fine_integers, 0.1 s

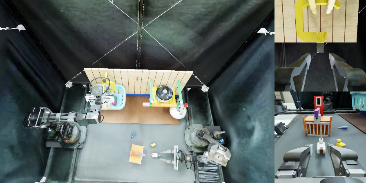R -133 -186 55, 9 98 -17, 100 -9 0, 33. L 208 201 412, 96 0 -27, 0 100 0, 36. Camera -216 12 1228, 44 -1 -90, 2 -100 2
-13332,-18561,5532,-14136,-12826,-11821,3282,20822,20097,41208,-27,18440,51,3564

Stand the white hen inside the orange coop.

-13012,-17593,3528,-14216,-12741,-11907,3392,20823,20097,41215,-26,18433,50,3570
